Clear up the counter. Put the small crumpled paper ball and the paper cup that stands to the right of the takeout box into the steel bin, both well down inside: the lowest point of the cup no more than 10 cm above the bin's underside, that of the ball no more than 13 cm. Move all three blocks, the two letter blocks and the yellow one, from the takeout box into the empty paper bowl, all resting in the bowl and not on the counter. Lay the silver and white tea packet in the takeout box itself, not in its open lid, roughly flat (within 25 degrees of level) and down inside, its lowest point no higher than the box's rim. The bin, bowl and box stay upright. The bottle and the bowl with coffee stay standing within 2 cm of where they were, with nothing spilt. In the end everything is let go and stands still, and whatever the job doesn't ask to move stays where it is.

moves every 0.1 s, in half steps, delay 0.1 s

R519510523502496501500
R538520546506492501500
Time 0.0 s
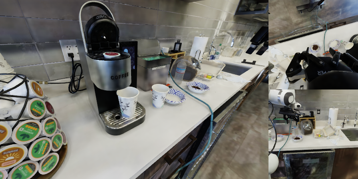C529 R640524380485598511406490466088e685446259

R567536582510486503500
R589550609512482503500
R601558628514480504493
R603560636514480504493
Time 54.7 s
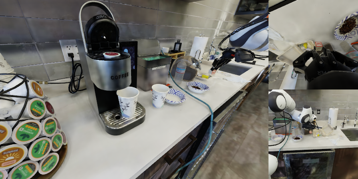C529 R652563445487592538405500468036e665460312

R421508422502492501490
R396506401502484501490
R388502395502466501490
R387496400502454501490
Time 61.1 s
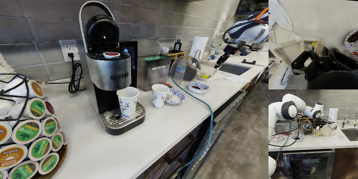C529 R669563462485597521420501440048e671477330

R505590596
R491588569
R487562546
R489534531
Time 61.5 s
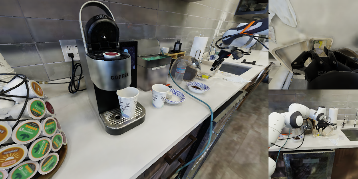C529 R672574473487597520420502440048e673494341

R491512523501500505500
R495502516500500507500
R496502511499500506500
R498506508499500506500
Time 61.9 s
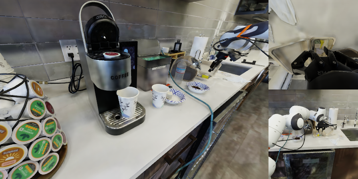C529 R671576476487597521420503440048e673498342

R498510508499500506500
R498514508499500506500
R498514508499500506500
R498514508499500506500
R496514507499498506500
R496514507499498506500
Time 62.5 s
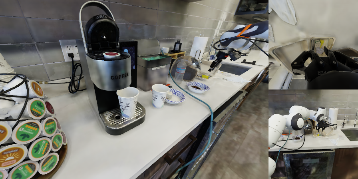C529 R671576476487597521420502440048e673498342

R498512508
R498508508
R496504507
R494504506
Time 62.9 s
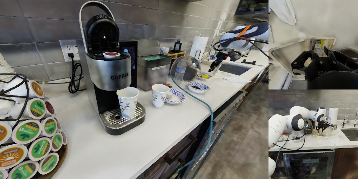C529 R671577476487597521420502440048e673499343

R494504506
R494504506
R494504506
R494504506
R494504506
R494504506
R496504507
R499504506
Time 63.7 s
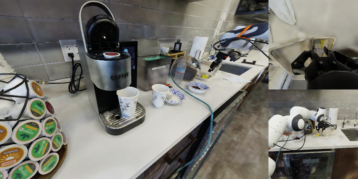C529 R671577476486597520420501440048e674500343

R498502503
R496500502
R495498501
R495498501
